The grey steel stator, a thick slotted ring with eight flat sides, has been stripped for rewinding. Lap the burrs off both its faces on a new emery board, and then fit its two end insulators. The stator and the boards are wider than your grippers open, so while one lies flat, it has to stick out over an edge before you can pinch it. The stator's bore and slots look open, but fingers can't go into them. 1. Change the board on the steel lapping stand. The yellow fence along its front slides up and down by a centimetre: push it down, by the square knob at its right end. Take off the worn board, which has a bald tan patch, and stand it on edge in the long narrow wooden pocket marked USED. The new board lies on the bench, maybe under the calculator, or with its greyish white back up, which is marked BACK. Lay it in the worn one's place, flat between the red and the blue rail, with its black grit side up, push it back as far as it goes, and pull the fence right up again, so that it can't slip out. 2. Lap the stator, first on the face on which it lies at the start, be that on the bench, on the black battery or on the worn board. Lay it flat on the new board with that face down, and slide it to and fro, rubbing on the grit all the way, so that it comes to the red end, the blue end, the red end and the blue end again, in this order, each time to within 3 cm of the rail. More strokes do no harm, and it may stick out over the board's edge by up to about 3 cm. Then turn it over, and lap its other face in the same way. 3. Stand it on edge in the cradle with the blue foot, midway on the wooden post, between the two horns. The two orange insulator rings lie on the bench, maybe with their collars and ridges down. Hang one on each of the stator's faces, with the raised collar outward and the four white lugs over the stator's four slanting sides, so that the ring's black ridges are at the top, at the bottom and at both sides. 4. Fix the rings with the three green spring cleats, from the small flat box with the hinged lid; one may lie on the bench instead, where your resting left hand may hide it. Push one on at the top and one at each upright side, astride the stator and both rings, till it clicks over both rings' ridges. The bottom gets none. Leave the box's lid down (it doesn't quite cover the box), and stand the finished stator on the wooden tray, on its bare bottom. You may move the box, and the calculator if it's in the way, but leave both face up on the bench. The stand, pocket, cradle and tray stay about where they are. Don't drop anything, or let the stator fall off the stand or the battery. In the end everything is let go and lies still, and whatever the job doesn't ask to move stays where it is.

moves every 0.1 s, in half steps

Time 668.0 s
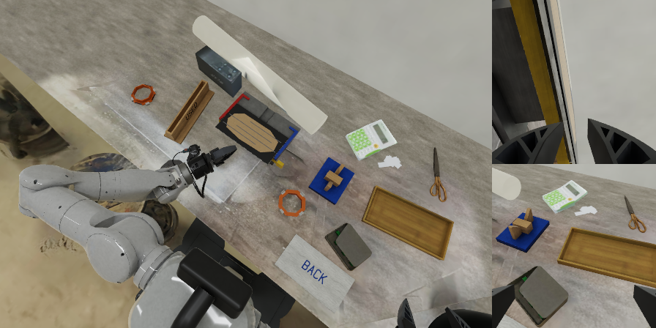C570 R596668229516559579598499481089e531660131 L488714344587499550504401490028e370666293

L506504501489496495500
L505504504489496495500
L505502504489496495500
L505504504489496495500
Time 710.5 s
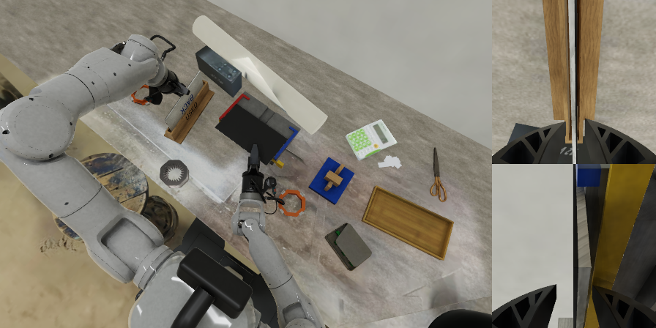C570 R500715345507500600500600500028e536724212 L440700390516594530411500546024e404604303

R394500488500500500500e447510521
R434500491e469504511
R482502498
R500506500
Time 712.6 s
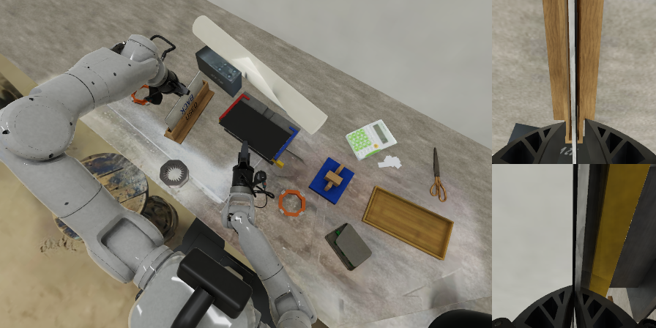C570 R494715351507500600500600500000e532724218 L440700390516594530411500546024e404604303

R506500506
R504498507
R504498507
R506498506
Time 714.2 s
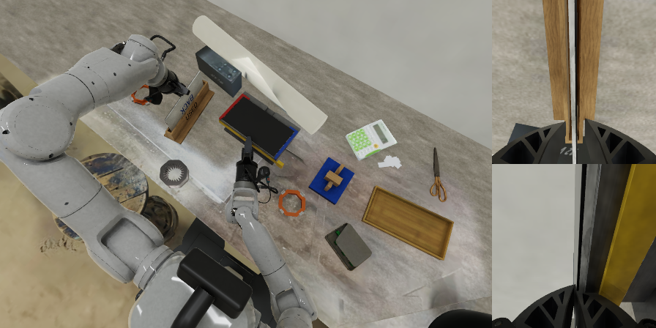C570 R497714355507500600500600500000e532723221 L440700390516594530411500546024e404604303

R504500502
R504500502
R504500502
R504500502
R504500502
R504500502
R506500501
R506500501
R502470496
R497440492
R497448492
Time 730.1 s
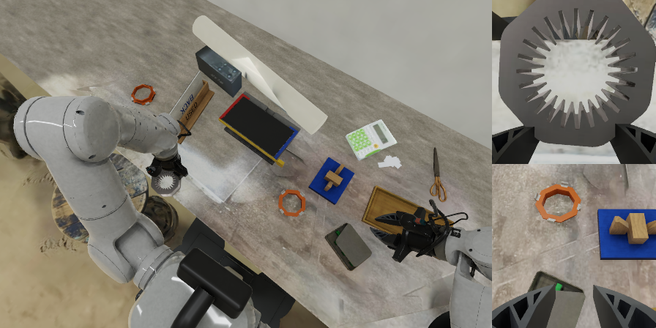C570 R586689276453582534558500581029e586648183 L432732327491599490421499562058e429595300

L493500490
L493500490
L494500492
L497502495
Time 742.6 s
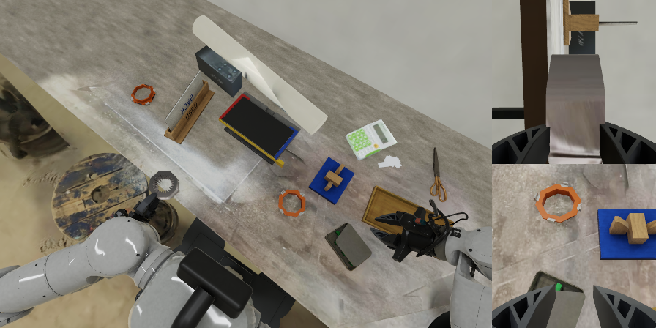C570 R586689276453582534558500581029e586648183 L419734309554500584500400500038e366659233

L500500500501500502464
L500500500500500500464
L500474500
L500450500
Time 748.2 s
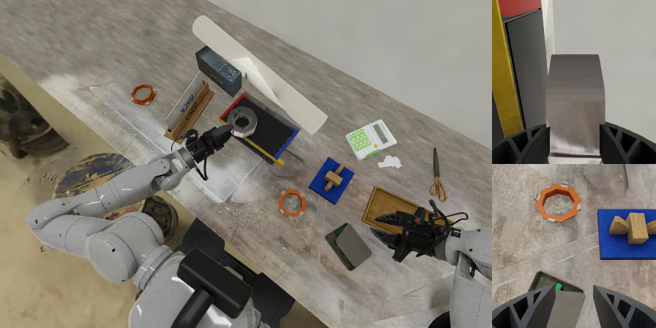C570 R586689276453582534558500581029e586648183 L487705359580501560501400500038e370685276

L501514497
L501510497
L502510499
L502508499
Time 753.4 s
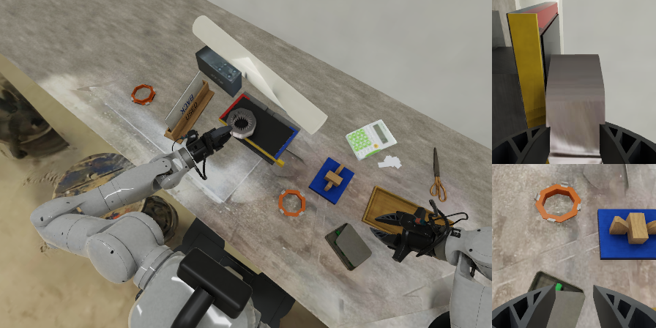C570 R586689276453582534558500581029e586648183 L486710360581500558500400500038e370686277

L487502513
L487502513
L487502513
L487502513
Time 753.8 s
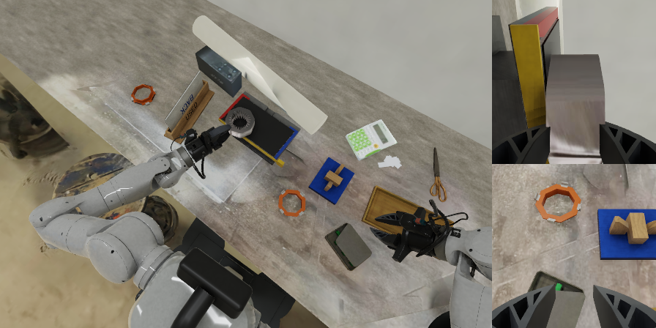C570 R586689276453582534558500581029e586648183 L484710361581500558500400500038e370686277

L487502513
L487502513
L487502516
L487502516
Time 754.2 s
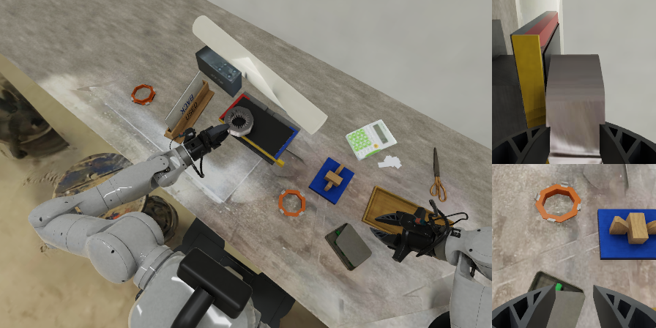C570 R586689276453582534558500581029e586648183 L483710362581500558500400500038e370685277

L487502513
L491502511
L494502509
L494502509
L493502507
L493502507
L494502509
L494502509
L494502509
L502504499
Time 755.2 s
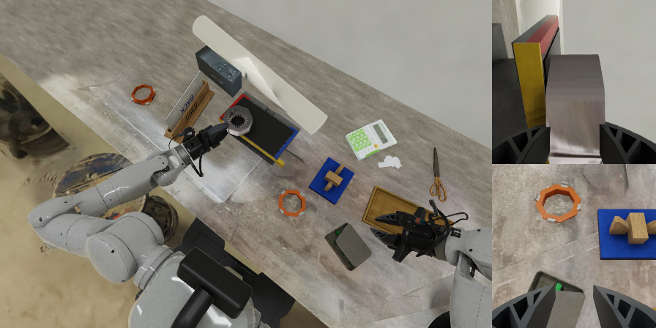C570 R586689276453582534558500581029e586648183 L483710363581500559500400500038e370685277

L511504491
L518502483
L526502478
L528502474
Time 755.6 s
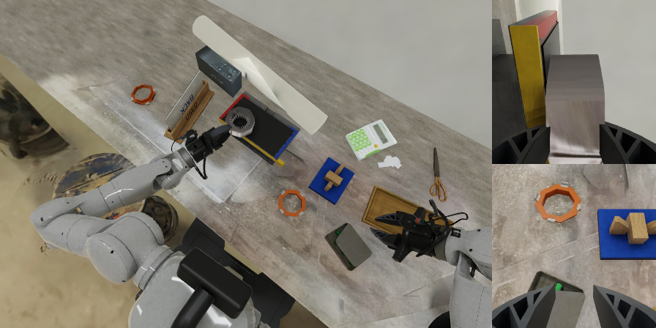C570 R586689276453582534558500581029e586648183 L485710362580500561500400499037e371686277

L528502474
L528502474
L528502474
L530502476
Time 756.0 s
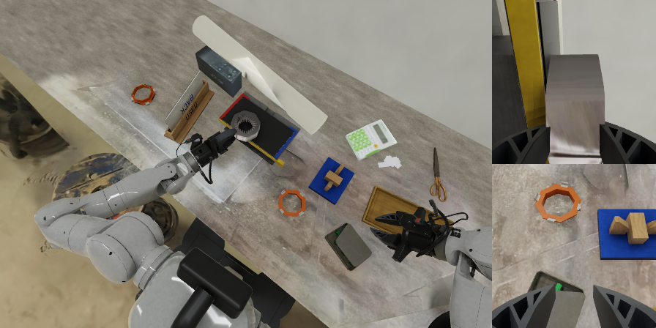C570 R586689276453582534558500581029e586648183 L490710357580500560500400499038e372688277

L528502477
L527502475
L527502475
L530502476
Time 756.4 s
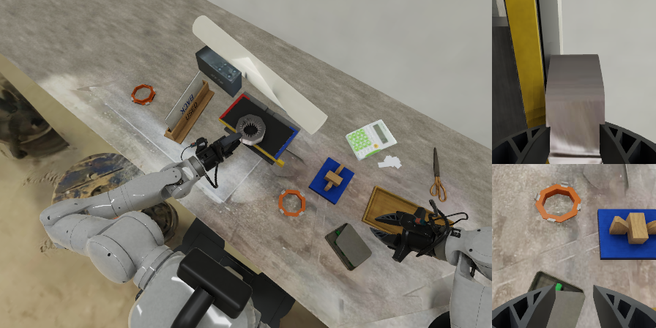C570 R586689276453582534558500581029e586648183 L495710353580500560500400499038e373691277

L530502476
L527502475
L527502475
L528502477
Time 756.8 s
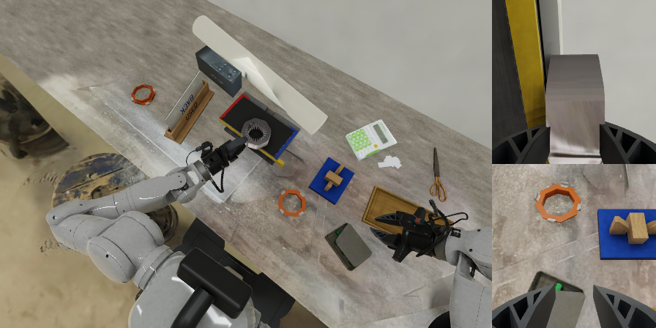C570 R586689276453582534558500581029e586648183 L499710350580500560500400499038e375694277

L530502476
L527502475
L527502475
L528502477
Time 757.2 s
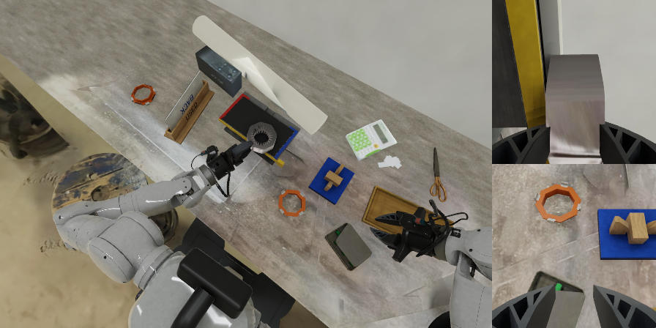C570 R586689276453582534558500581029e586648183 L503710346580500560500400499038e377697277

L528502477
L512502492
L495502511
L492502513
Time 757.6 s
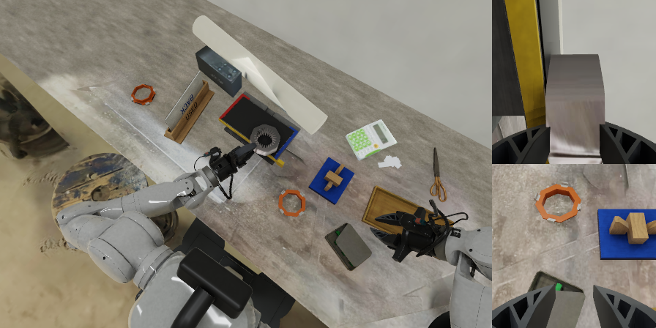C570 R586689276453582534558500581029e586648183 L506710345581500559500400500037e378698277

L483502518
L477502523
L470502527
L472502526
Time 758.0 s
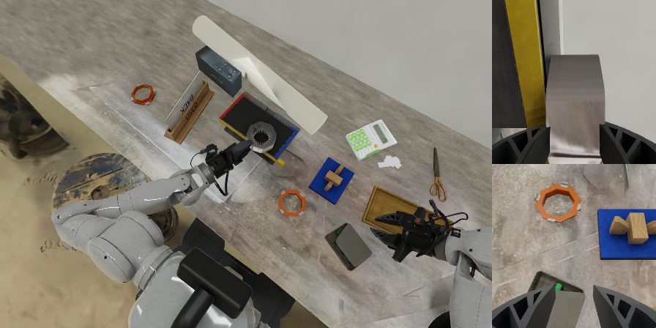C570 R586689276453582534558500581029e586648183 L502710347581500559500400500038e377695277

L472502526
L472502526
L472502526
L472502526
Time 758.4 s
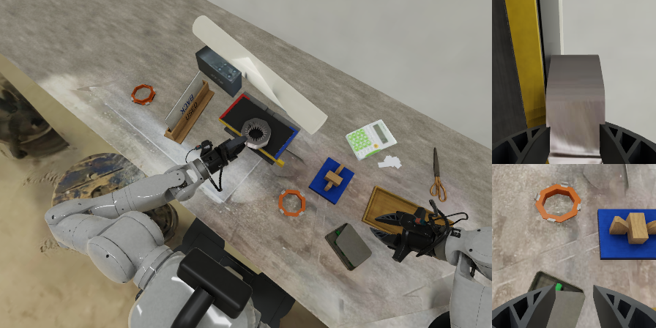C570 R586689276453582534558500581029e586648183 L498710351581500558500400500038e374692277

L470502527
L470502527
L472502526
L472502526
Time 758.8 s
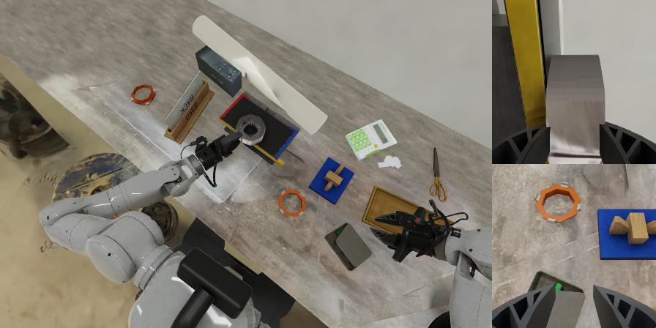C570 R586689276453582534558500581029e586648183 L493710355581500558500400500038e373690277

L470502527
L470502527
L470502527
L470502527
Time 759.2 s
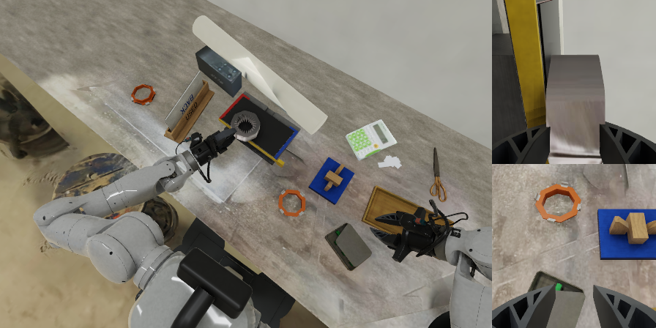C570 R586689276453582534558500581029e586648183 L489710358581500558500400500038e371687277

L470502527
L470502527
L470502527
L470502527
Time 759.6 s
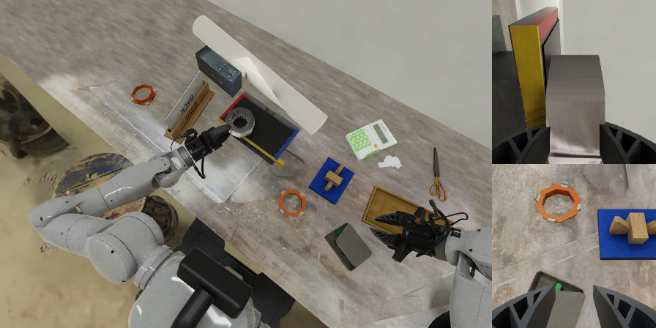C570 R586689276453582534558500581029e586648183 L484710362581500558500400500038e370686277

L485502510
L500502493
L515502483
L523502480
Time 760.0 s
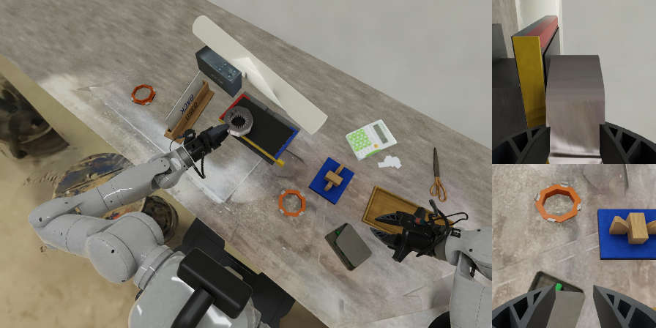C570 R586689276453582534558500581029e586648183 L484710362580500560500400499038e370686276

L530502476
L527502475
L527502475
L528502477
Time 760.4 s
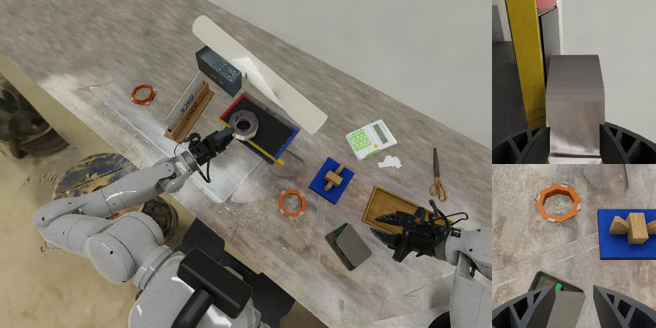C570 R586689276453582534558500581029e586648183 L488710359580500560500400499038e371687277

L528502477
L528502477
L528502477
L527502475
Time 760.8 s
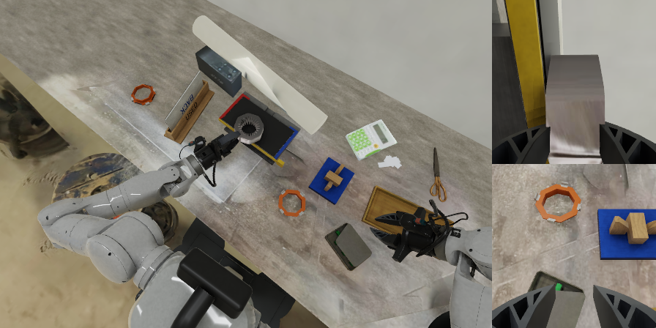C570 R586689276453582534558500581029e586648183 L493710355580500560500400499038e373690277

L527502475
L528502477
L519502482
L516502485
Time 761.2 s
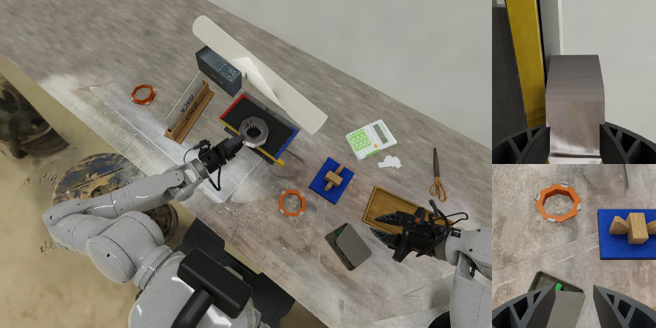C570 R586689276453582534558500581029e586648183 L497710352580500560500400499038e374692277

L519502485
L519502482
L518502483
L516502485
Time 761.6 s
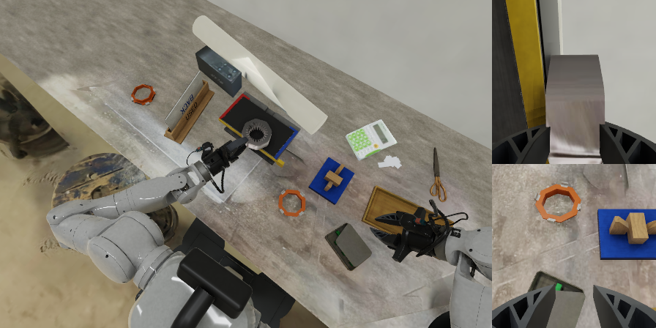C570 R586689276453582534558500581029e586648183 L499710350580500560500400499038e375694277

L516502485
L514502488
L514502488
L512502490
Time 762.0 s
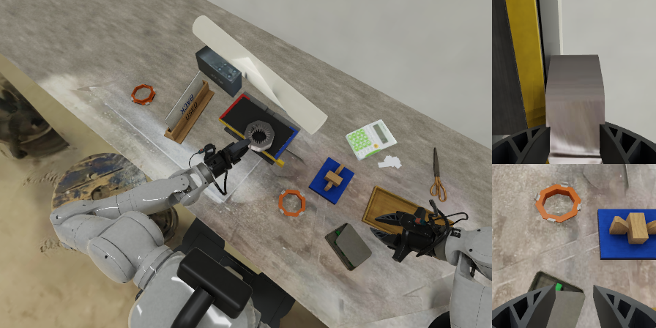C570 R586689276453582534558500581029e586648183 L501710348580500560500400499038e376695277

L511502488
L511502488
L511502488
L511502491
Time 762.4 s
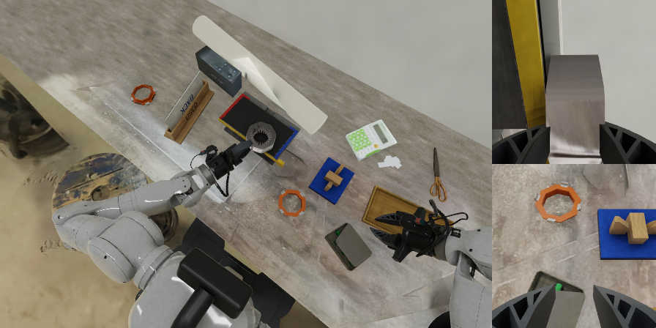C570 R586689276453582534558500581029e586648183 L503710347580500560500400499038e377696277

L509502492
L509502492
L509502492
L511502491
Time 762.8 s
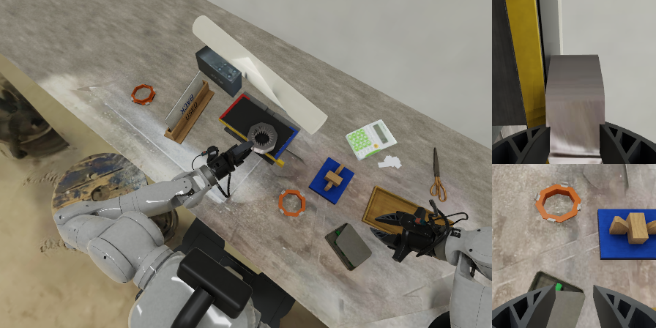C570 R586689276453582534558500581029e586648183 L504710346580500560500400499038e378697277

L509502489
L509502489
L511502491
L511502491
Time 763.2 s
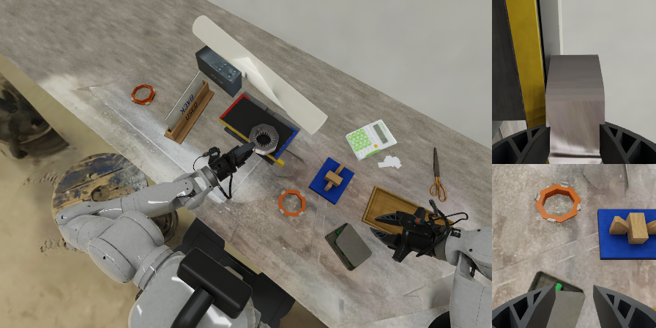C570 R586689276453582534558500581029e586648183 L505710345580500560500400499038e378698277

L507502493
L506502494
L504502495
L504502495
L504502495
L504502495
L504502495
L504502495
L504502495
L504462495
